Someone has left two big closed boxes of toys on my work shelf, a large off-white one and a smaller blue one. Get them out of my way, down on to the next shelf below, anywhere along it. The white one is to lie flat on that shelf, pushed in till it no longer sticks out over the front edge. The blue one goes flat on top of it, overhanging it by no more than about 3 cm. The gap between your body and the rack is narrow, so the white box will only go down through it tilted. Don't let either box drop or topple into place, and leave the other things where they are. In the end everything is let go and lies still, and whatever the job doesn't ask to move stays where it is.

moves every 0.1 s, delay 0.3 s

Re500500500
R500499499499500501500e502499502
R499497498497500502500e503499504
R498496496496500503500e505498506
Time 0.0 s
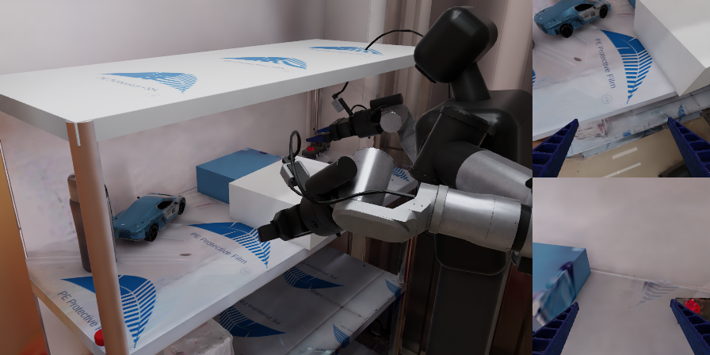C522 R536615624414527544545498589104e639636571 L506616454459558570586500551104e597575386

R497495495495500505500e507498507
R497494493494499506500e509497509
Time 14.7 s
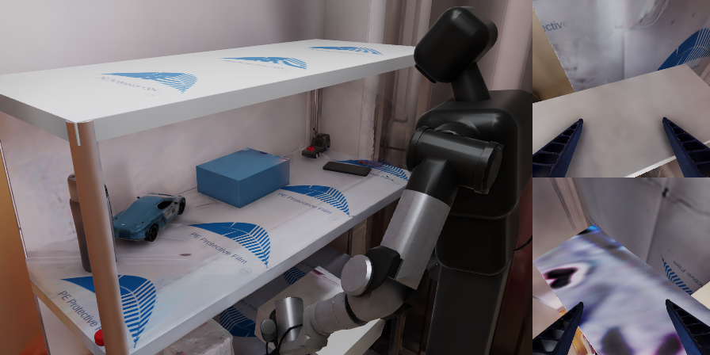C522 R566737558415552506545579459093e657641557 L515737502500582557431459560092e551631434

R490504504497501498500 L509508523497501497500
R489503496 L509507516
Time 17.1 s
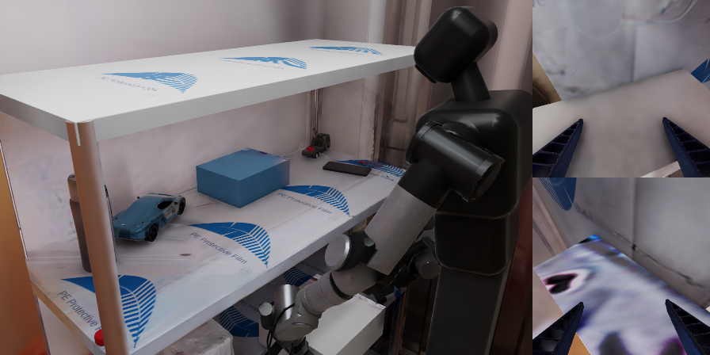C522 R567745566421561509551572453080e648641559 L516746509504588548430468564079e547633454

R518456493502498511500 L517467475506502489500
R517448490502497513500 L519461475507501488500
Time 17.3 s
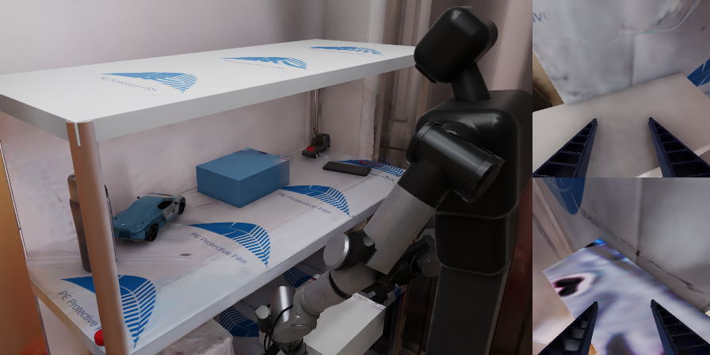C522 R570743569419558509549575455056e653640561 L514744506505587549428469562055e547632450

R518445489502498513500 L519458472507501488500
R516444489503498512500 L519457473506501488500
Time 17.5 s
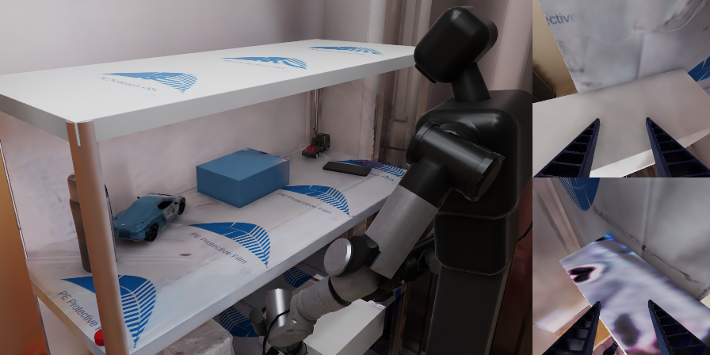C522 R574735568415552508544579457055e664638563 L518737501513584553426473561054e546630441

R514443487503498510500 L516456472505501489500
R513444488503498509500 L516457474504501490500
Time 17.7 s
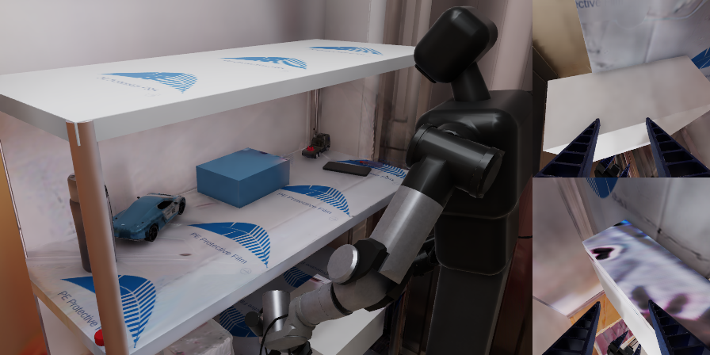C522 R578723566410544508537583459055e674635563 L522728495520580557424476561054e547628431

R511443487503499509500 L515456475503501491500
R511443487503499509500 L515454476502502491500
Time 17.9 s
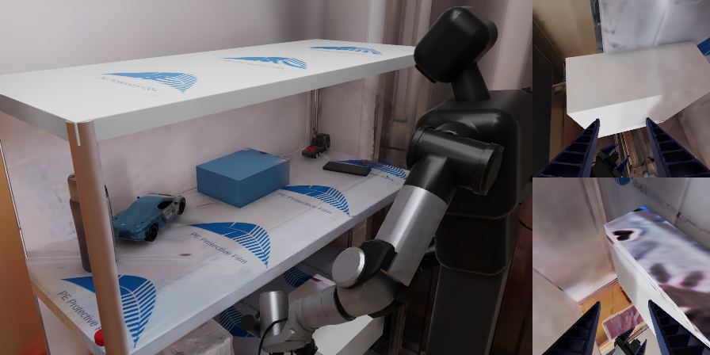C522 R581712563407537507532587462055e683630563 L525719489527576560422481560054e547624423

R510443487503499508500 L513453478500502492500
R509442488503499507500 L511453480499502492500
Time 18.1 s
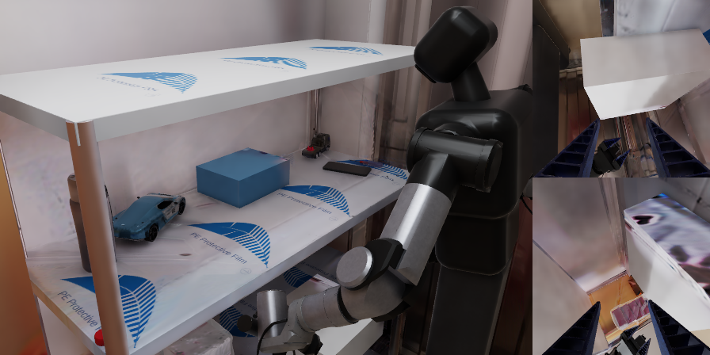C522 R584700560405531507526590464055e690625563 L528710484533572561421485560054e548619417

R506442488503499507500 L510451483499503493500
R505442488504499506500 L509450484499503494500
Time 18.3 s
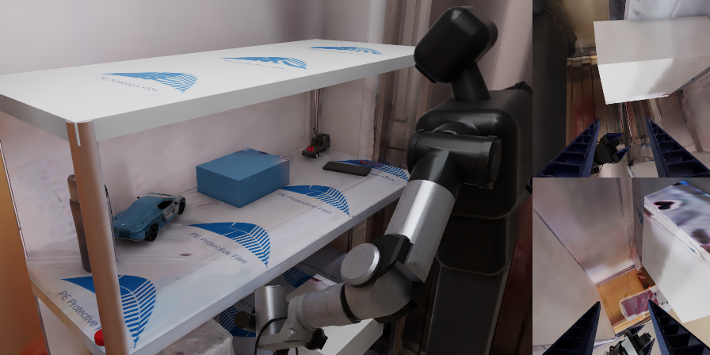C522 R586689558403525507521592466055e697620562 L530700479538570561421490560054e548614411

R502442490504500506500 L506448487498504495500
R500441492503500506500 L504448489497504495500
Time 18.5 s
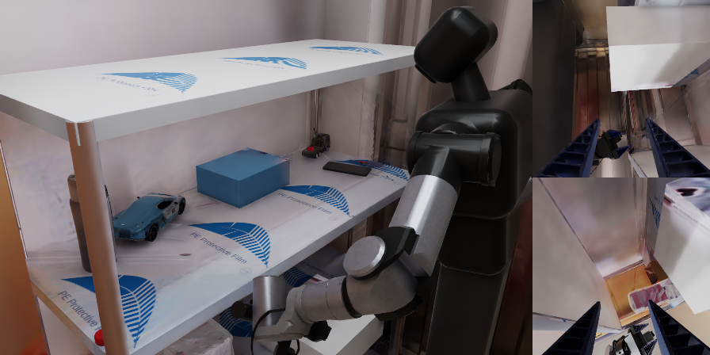C522 R588677555402520506517593469055e702614561 L532690475543568560422495562054e548607406

R494442496503499506500 L498445496498504498500
R490443500504499505500 L495445500498504500500
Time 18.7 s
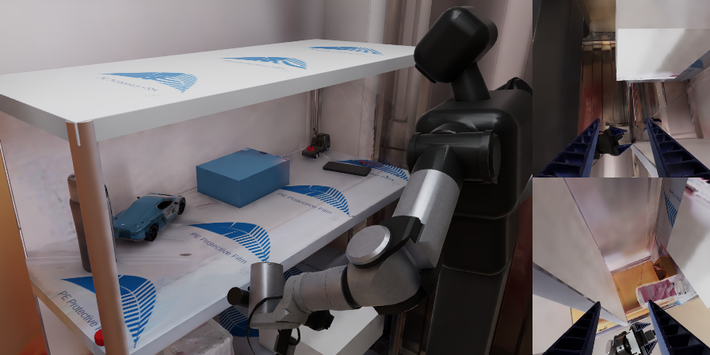C522 R588665553401515507513595472055e706609559 L534679472547567558423499563054e547600402

R481449509504499505500 L487447509499503503500
R475455515503499504500 L481450516500503505500
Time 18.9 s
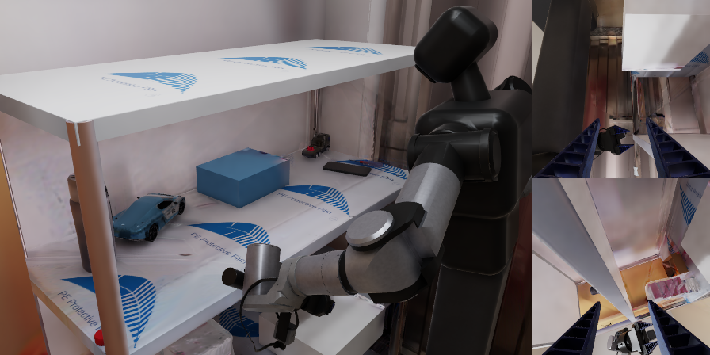C522 R588653551401511506509596474055e709604559 L533668471550567556424502565054e545592400

R467464522503499503500 L475457525501502508500
R463471527503500503500 L470462532503501511500
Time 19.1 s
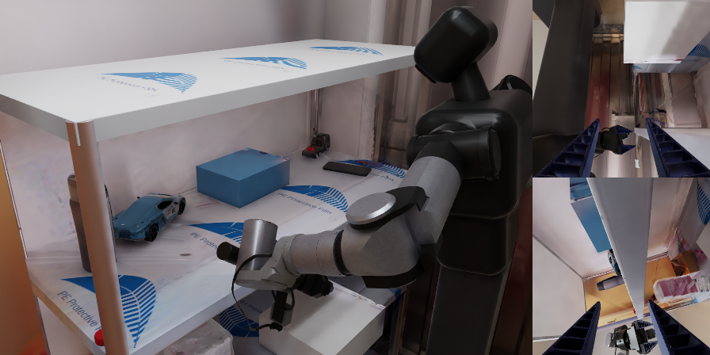C522 R584643552401508506507597476055e710601559 L531657473550568554425502566054e543585400

R460479532503500502500 L467470537505499512500
R459484534 L464475540505499513500
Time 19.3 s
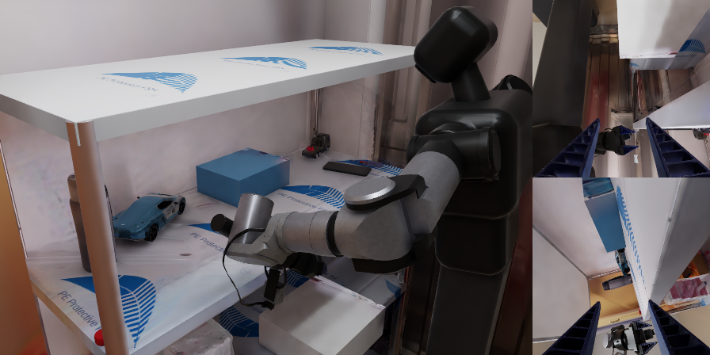C522 R578636557400507505506597477055e709603561 L525647477547570553426498567054e540581401

R458489535501501499500 L464483542506498514500
R458494535501502497500 L462486545507498514500
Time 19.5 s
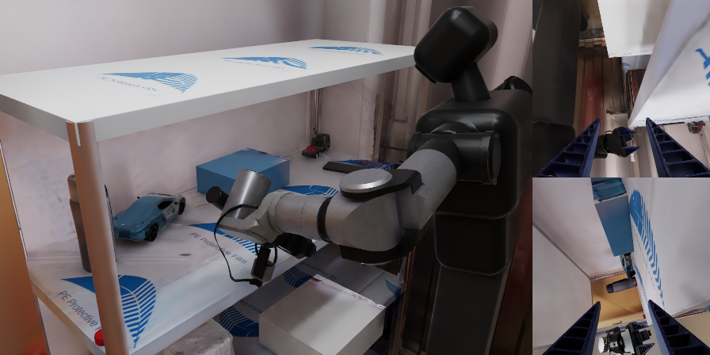C522 R570632563400506505505598479055e705609564 L519641485540572556426489567054e537580404

R460497535501502497500 L464491544507498513500
R460498535501502497500 L462492546508497514500
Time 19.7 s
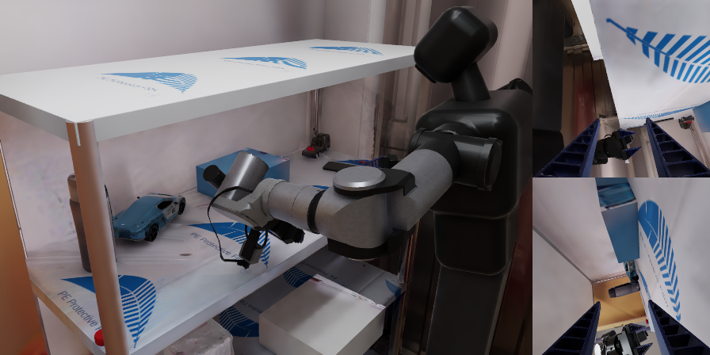C522 R561630569400507505506598479055e699615567 L511637493532574559427479565054e534581407

R461501534500502495500 L463496546508497514500
R462501533499503494500 L463498547508497514500
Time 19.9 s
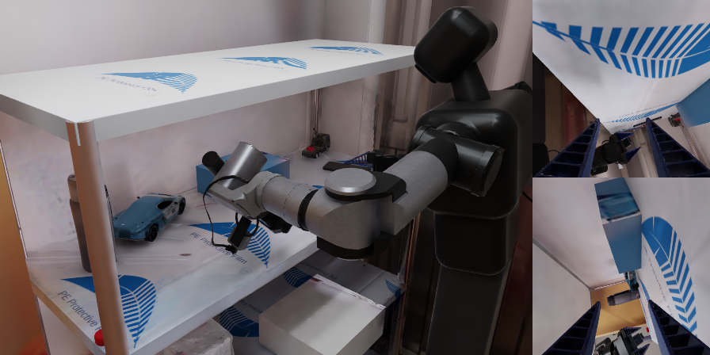C522 R553629576401510507508597479055e691621571 L503635502524574563429469563054e531584411

R462503532499503494500 L464500546508497514500
R463503531500503494500 L465501546507497513500
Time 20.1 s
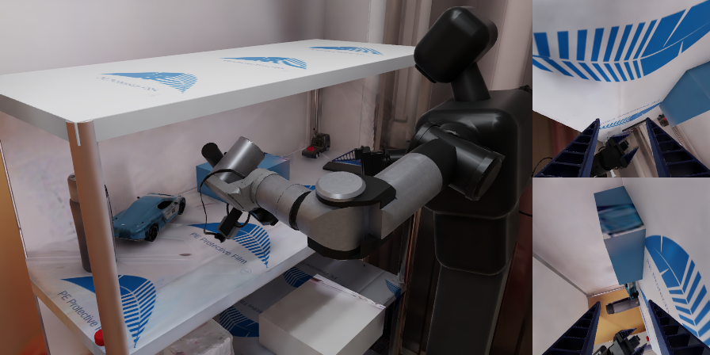C522 R545630582401513508512597479055e682625575 L495634512515572568431458559054e528587416

R467504528499503494500 L468502541507497512500
R470503524499503494500 L471502538507497511500
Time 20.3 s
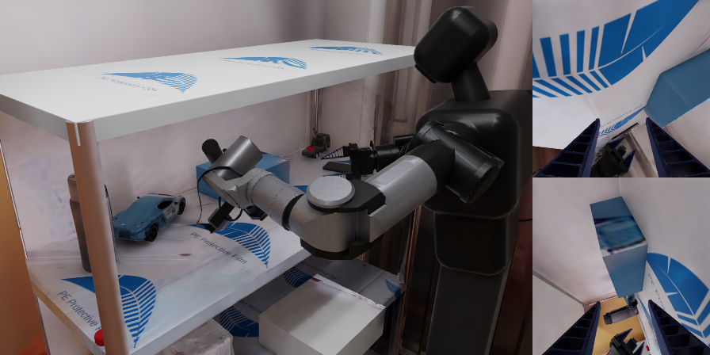C522 R538631589402518510516596478055e674627579 L487634521506569572435448555054e526591422

R475504520499503495500e468502508 L476503530505497509500
R478503516499503496500 L481502526504498508500
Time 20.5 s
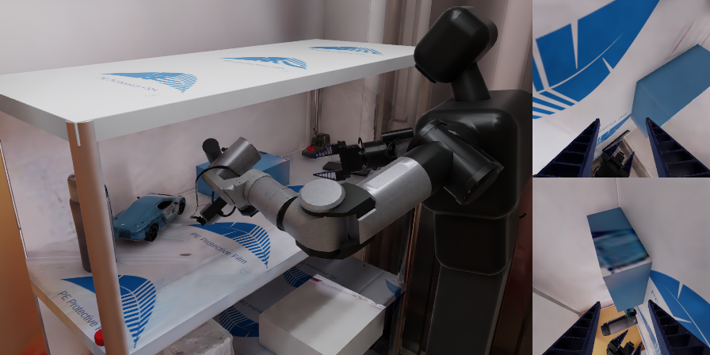C522 R531632595403523512520595477055e665628583 L480635530498565576439439551054e524595428

R485502512500502497500 L486502518502498506500
R489500510500501498500 L490502513502499504500
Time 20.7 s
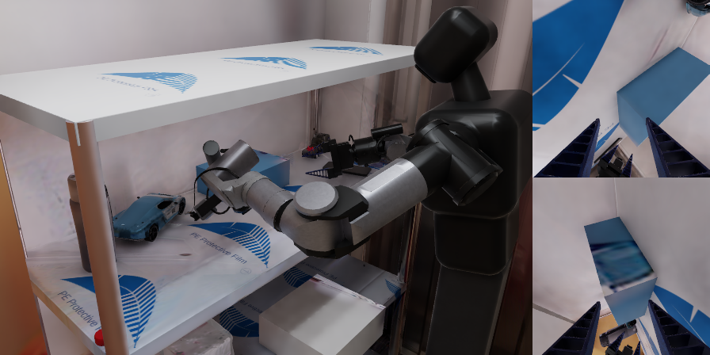C522 R525633598405527513523594476055e659628584 L475635537492562578442434547054e523597432

R494501506 L495501506
R497501502 L498501502
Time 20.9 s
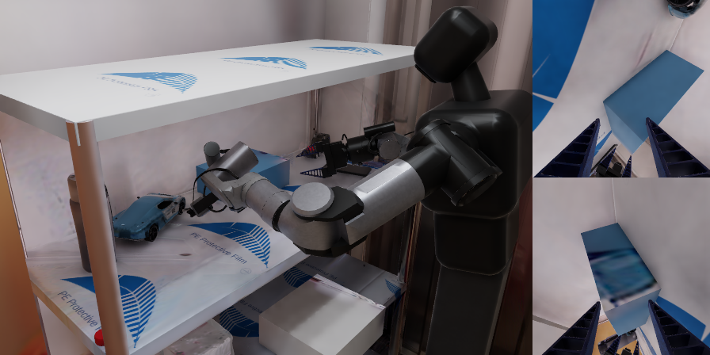C522 R522633601405529515525594475055e655629585 L472636541488560579444430545054e522599436

hold
hold
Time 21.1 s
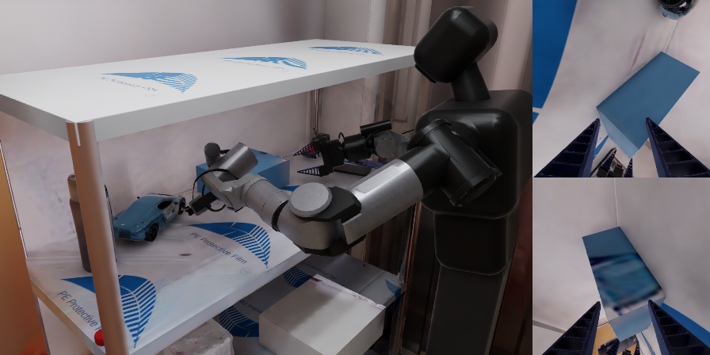C522 R521633602406530515525593475055e653628586 L471636542487559580445429544054e522599437

hold
R493502505500501498500 L494501507501499502500
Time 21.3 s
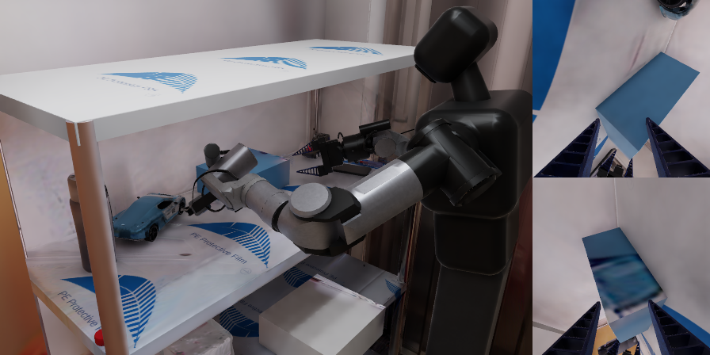C522 R521634602406530515525593475055e652628586 L471636542487559580445429544054e522600437

R486504510499502496500 L489502514502499504500
R475505516498503494500 L483503525504498507500
R468507522498504493500 L477504532505497509500
R467505522499505493500 L479504532504497509500
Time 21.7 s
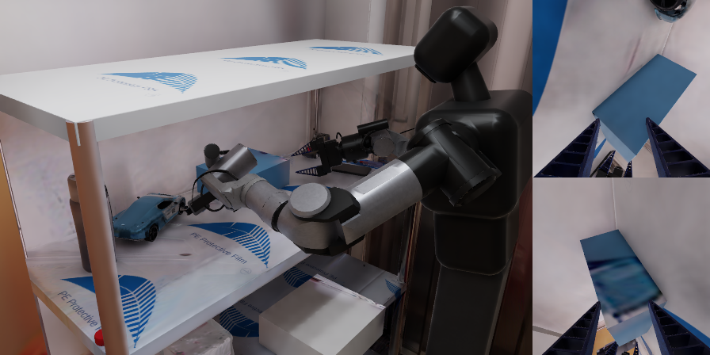C522 R518635604407533516528592474055e648627587 L468636545484558580447426543054e522601440

R470506520499505492500 L480504528504497509500
R477503510499503495500 L489502522503498506500
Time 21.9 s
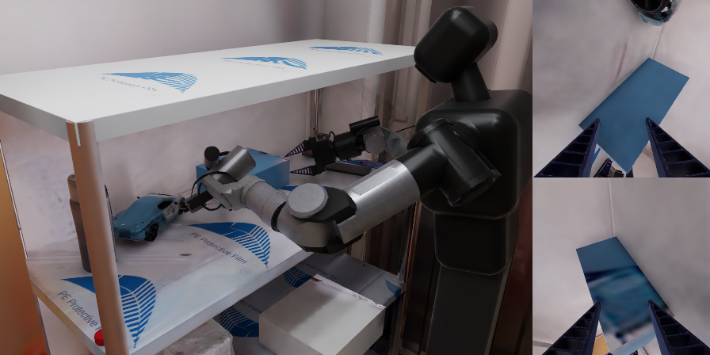C522 R512636608409538518532590472055e641626588 L464637552479553582452421539054e522603445

R483501503499502497500 L496502516501498503500
R488501493499500499500 L504499514501500502500
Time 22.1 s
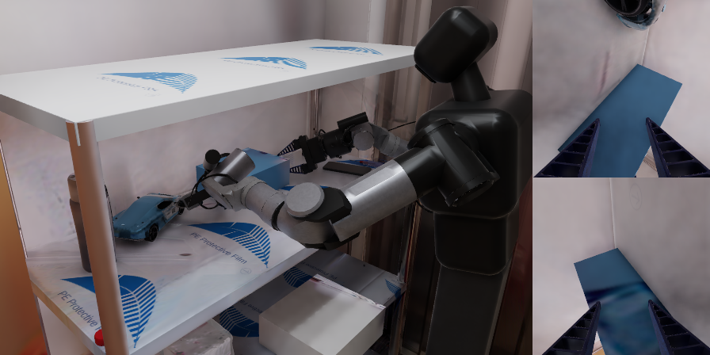C522 R505638612412543521536588470055e633623589 L459637558474549583457417535054e522604451

R489497487 L511500513
R491498486499499501500 L512500512501502499500
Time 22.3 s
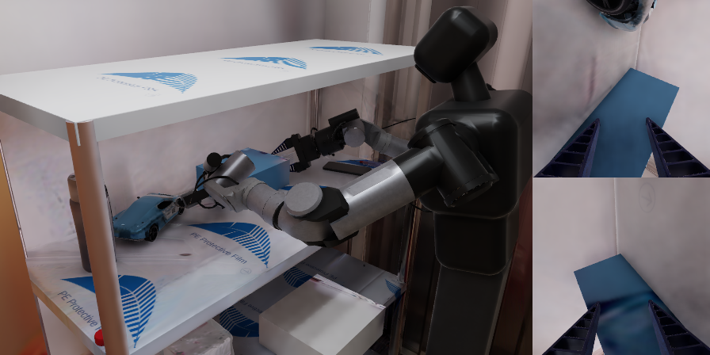C522 R502638613414545522537587469055e628622589 L458638561471548583458416534054e522605454

R491498486 L512499511
R492498487 L511499510
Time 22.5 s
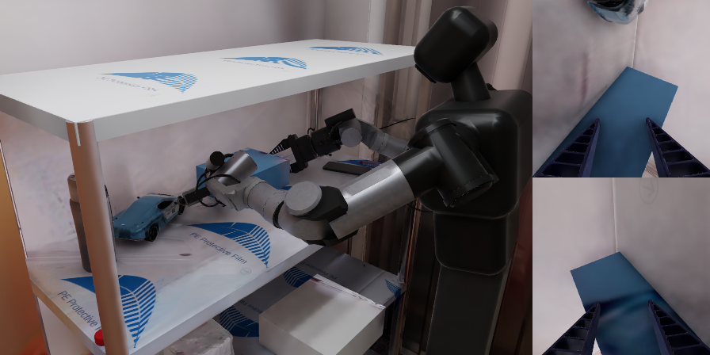C522 R500638611413545522537587469055e626622588 L460638564471547583459415534054e523605455

R492497486 L513499511
R493493487499497501500 L511495510
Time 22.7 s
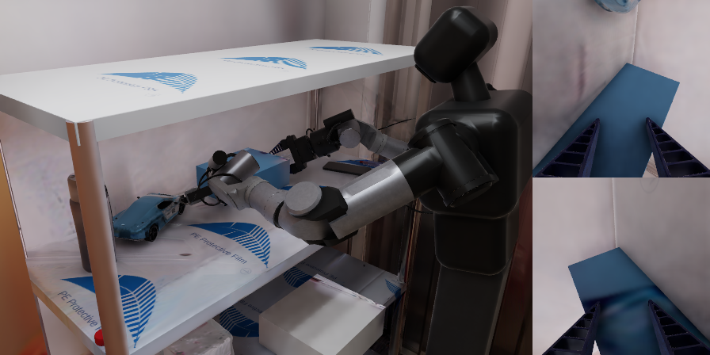C522 R499638610414545522537587469055e625622587 L460638564471547583459415533054e523606455

R493490487499497502500 L511492509501503499500
R493485488499497503500 L509487509502503499500
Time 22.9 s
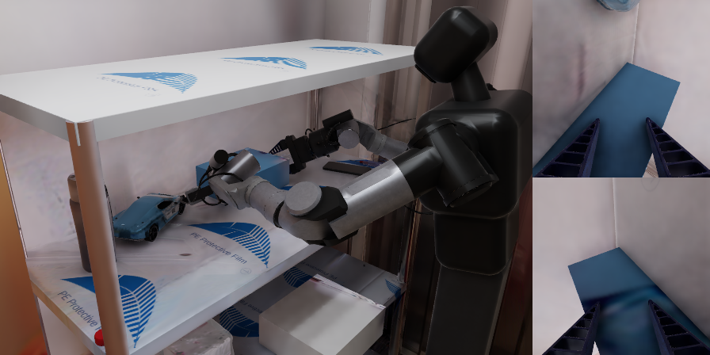C522 R499638610414545523537587469055e625622587 L460638565470547583459415533054e523606456

R493481489499498503500 L508482509502502500500
R494483489499498503500 L508485509
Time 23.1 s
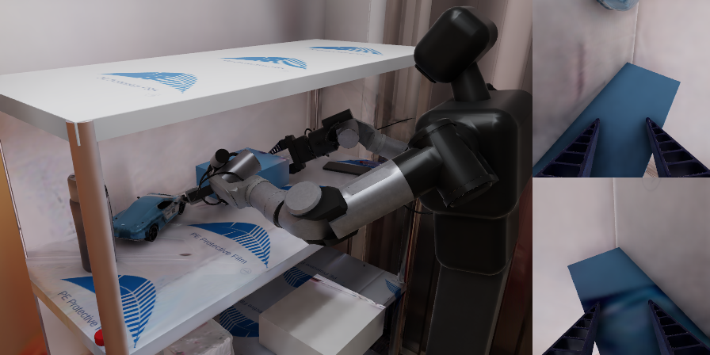C522 R499638610414546523538587469055e624622587 L460638565471548583459415534054e523605456

R494488489499497503500 L509490509502502500500
R495492489499497502500 L510494509502503499500
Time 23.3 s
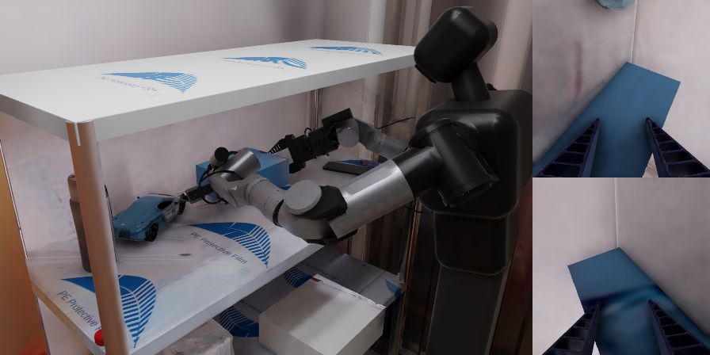C522 R498636610414545523538587468055e624621588 L460636565470547583458415534054e522605455

R494492489499498502500 L510495509502503499500
R494493489 L509495508
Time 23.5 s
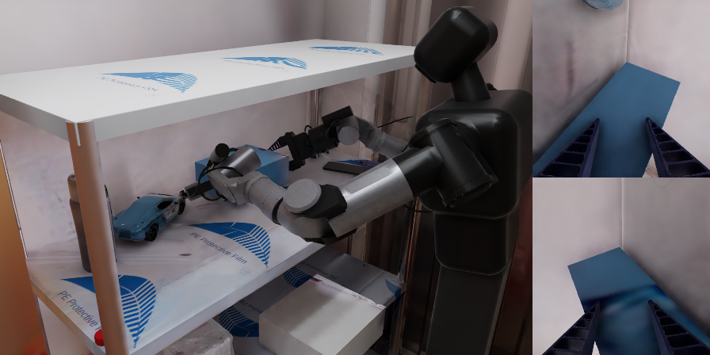C522 R498635610414545523537587469055e624621588 L460634565470547583459415533054e522604455

R494493489499498502500 L509495508
R494493488499498502500 L509495508
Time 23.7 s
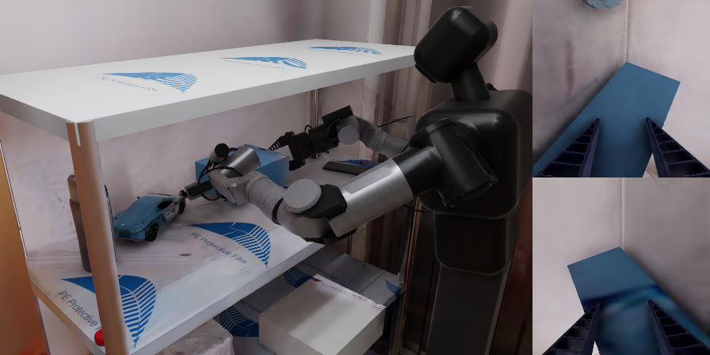C522 R498634610414545523537587469055e624621588 L460634565471547583459415534054e522604455

R494493488499498502500 L509495508
R494493488499497502500 L509495508
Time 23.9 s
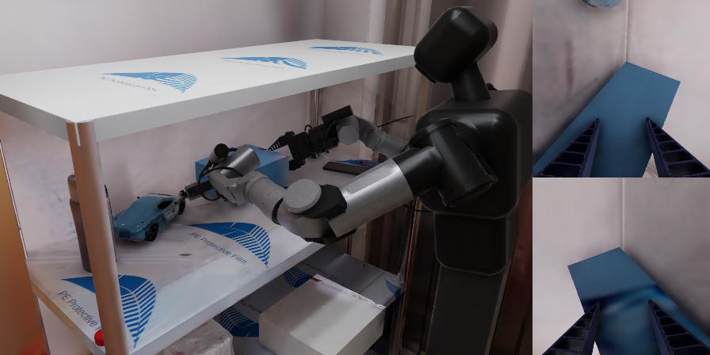C522 R498634610414545523537587469055e624621588 L460634565471547583459415533054e522604455

R494493488499497502500 L509495508
R494493488499498503500 L509495508
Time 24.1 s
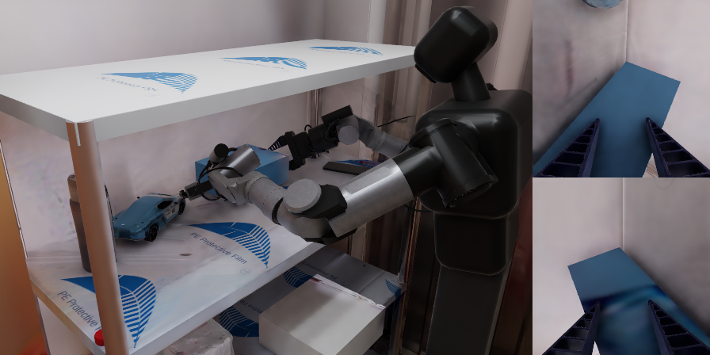C522 R498634611414545523537587469055e624621588 L460634565471547583459415533054e522604455

R495493489499498503500 L509495508
R495494488499498502500 L509495508
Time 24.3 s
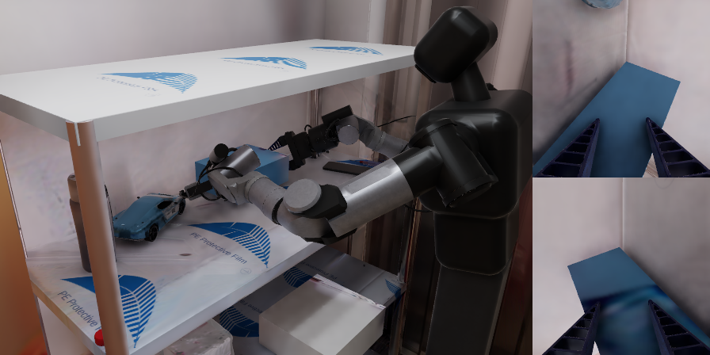C522 R498634610414545523538587469055e624621588 L460634565471547583459415533054e522604455

R495493488499497502500 L509495508
R495493488499497502500 L509495508
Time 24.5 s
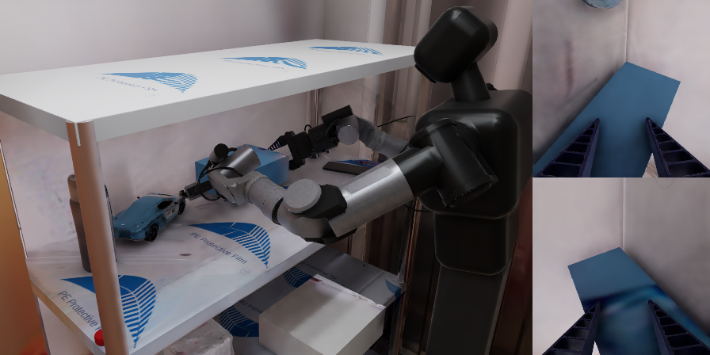C522 R498634611414545523537587469055e624621588 L460634565471547583459415533054e522604455

R494493488499498502500 L509495508
R497491484499497504500 L514494505503503500500
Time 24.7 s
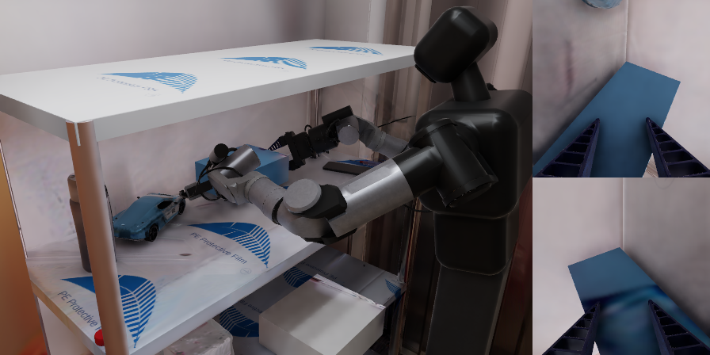C522 R498634610414545523537587469055e624621588 L460634565471547583459415533054e522604455

R500490478500496505500 L518492501504504501500
R506487473501494507500 L523490495506506501500
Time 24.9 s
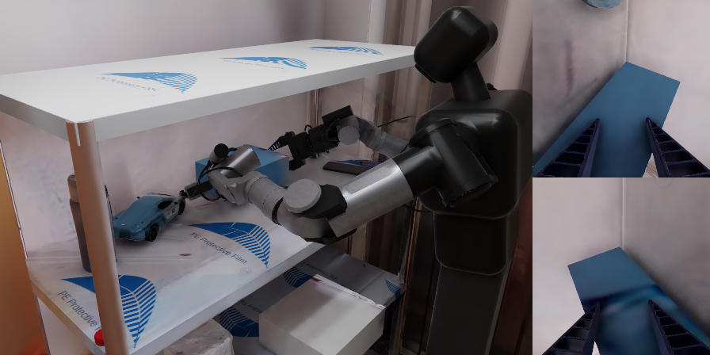C522 R498634610414545523537587469055e624621588 L460634565471547583459415533054e522604455

R510485469501494508500 L526487492507507502500
R516483462501492510500 L532487485509508502500
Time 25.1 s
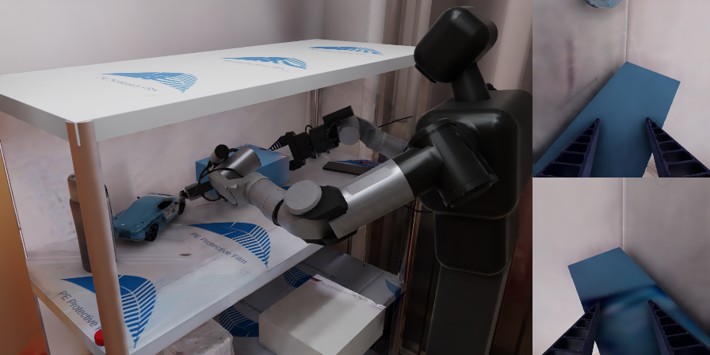C522 R499634609413544522536588470055e626622588 L461634563471546584460414533054e523605452

R520481458502491511500 L536485481510510503500
R525481454502490511500 L540485476510510503500
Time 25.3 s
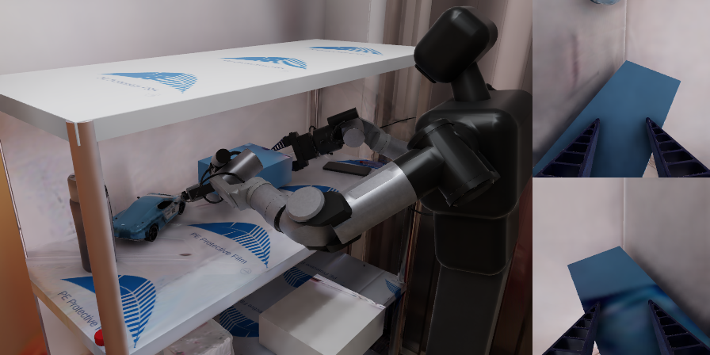C522 R502633605411540521533590472055e630624587 L464632560472542587463412531054e524608447

R528480451502490512500 L543485473509510504500
R530482450503489511500 L545486471509510504500
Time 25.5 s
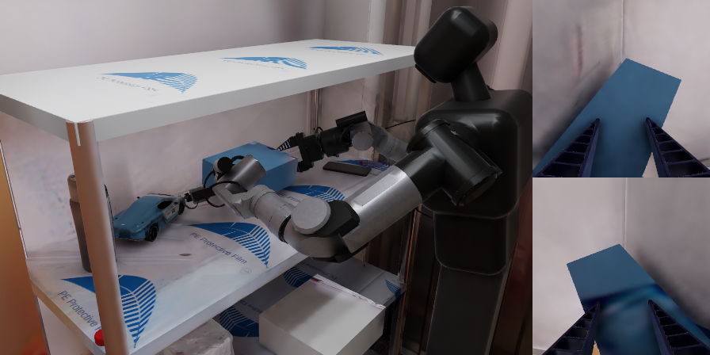C522 R507630600408534518529593476055e637627586 L469630555476535590468409527054e527610440

R531483451503489511500 L545487470508510504500
R532484451503490510500 L545488470508509505500
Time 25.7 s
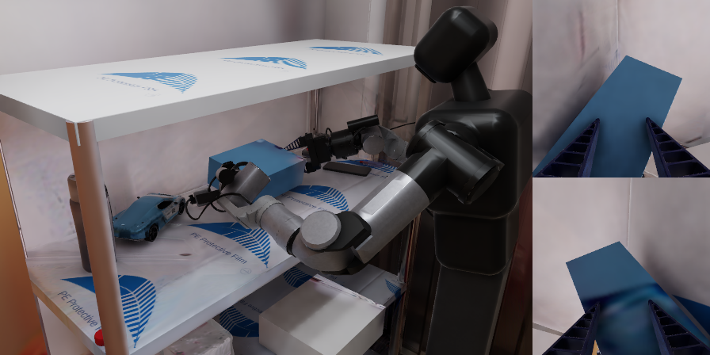C522 R513627593405527514523595480055e645629584 L475627548479528594473406522054e532614433

R533486452503490509500 L546490469508509505500
R534487453503490509500 L546491469508508505500
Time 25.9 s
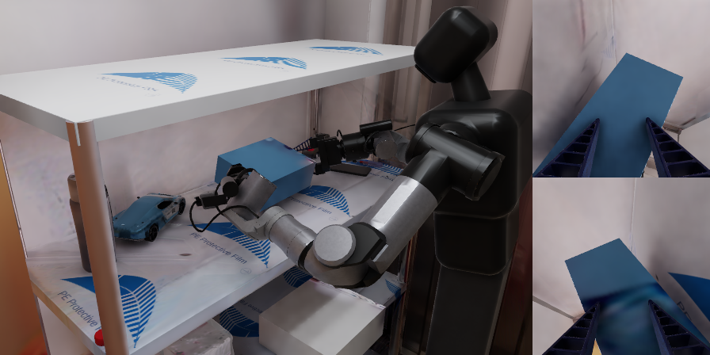C522 R520625586402520509518597484055e653631582 L482625541483523596478404519054e537616426

R535488453503491509500 L546492469507508505500
R536490454504491509500 L547494469507508505500
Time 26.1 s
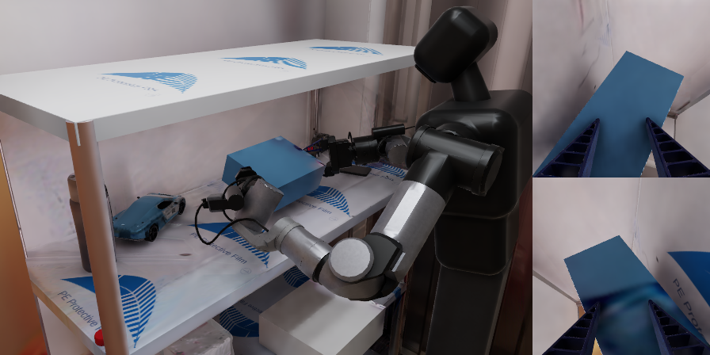C522 R527623579401514504514598489055e662630581 L489623533486517598483402514054e544619420

R536491456504491509500e539484495 L547495469507507506500
R536495457504491508500 L547498469506507506500
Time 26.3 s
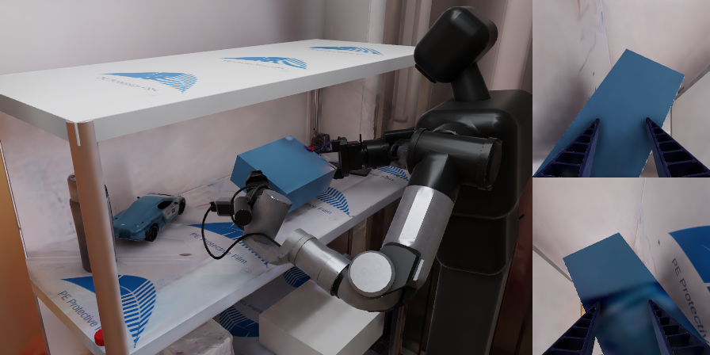C522 R534622571400509500509599493055e670629579 L496622526488511599488401510054e552622416

R536497457504492508500 L546499469506506506500
R537499458505492508500 L547502470507505506500
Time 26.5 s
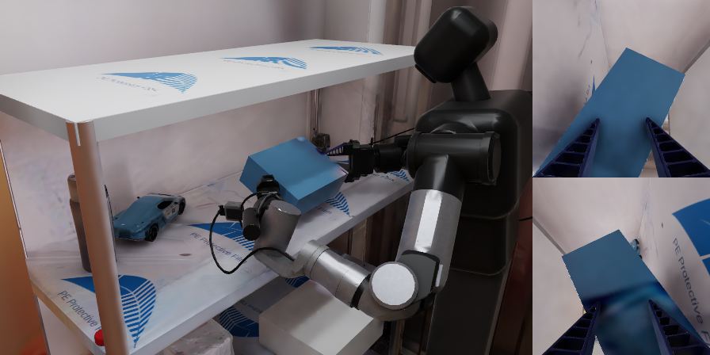C522 R542621564400503495503600498055e678626578 L503621519491506599493400505054e561624412

R537501459505492508500 L547505470507505506500
R536505460505493507500 L547508471506505506500
